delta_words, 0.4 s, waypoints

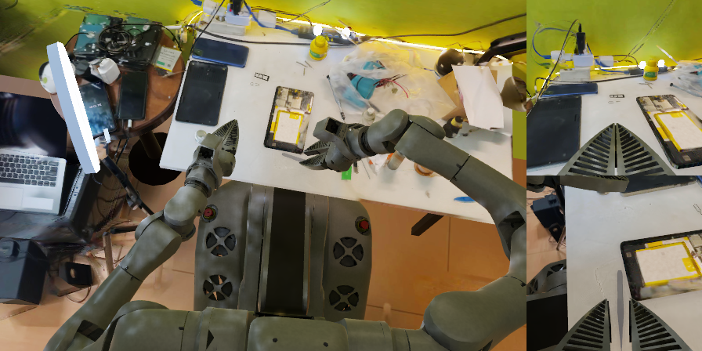R 127 1179 508, -50 85 18, 35 0 94, 25. L -66 1148 588, 31 38 87, 94 0 -34, 0. Camera 1215, 1 93 36, 100 -1 0

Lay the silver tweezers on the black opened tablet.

R right 2 down 19 away 1 tipaway 0 open 1 L right 1 tipaway 0
